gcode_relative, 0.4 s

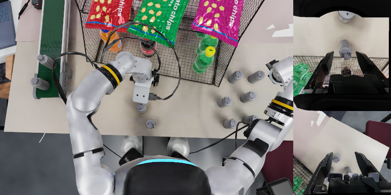R 326 -390 120, 29 -49 -82, -86 -51 0, 59. L 298 50 64, -2 1 -100, 15 99 1, 59. Camera 131 9 707, 17 6 -98, 4 -100 -5

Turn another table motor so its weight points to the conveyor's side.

T1 G91 G1 X0.0 Y0.0 Z0.0 A0.0 B0.0 C0.0 S59.7
T2 G91 G1 X-0.7 Y0.7 Z-12.6 A-0.3 B-0.1 C-0.1 S26.2
